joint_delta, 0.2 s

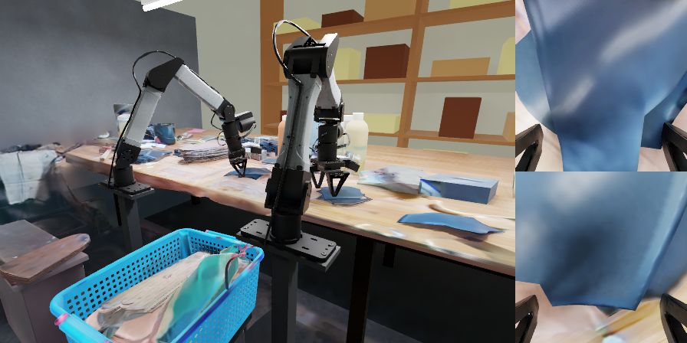R joints 8 110 72 -55 3 47, 324 -270 30, -5 -5 -100, -63 -78 7, 98. L joints -28 117 77 -36 3 21, 373 102 21, 20 -16 -97, -75 -66 -5, 98. Camera -457 -561 316, 78 55 -28, 58 -82 -1

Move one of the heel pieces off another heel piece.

L500499498502500500500
